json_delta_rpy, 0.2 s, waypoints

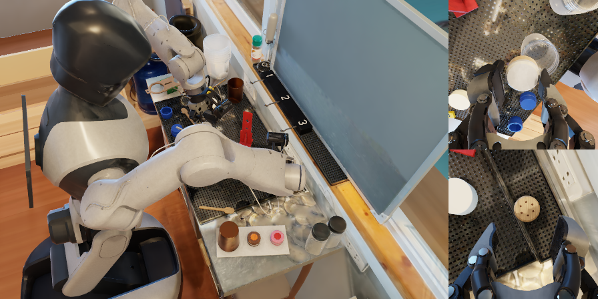R 530 -150 84, 28 61 -74, 91 -42 0, 69. L 346 68 149, 13 -23 -96, -87 -50 0, 39. Camera 106 -749 1082, 22 58 -78, 93 -36 0

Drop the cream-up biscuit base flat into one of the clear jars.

{"right": {"position": {"x": -1.0, "y": -0.6, "z": -1.8}, "rotation": {"roll": -0.3, "pitch": 0.2, "yaw": 0.1}, "grip": 0.56}, "left": {"position": {"x": -8.8, "y": -8.6, "z": 1.6}, "rotation": {"roll": -0.1, "pitch": -0.2, "yaw": -0.3}, "grip": 0.00}}
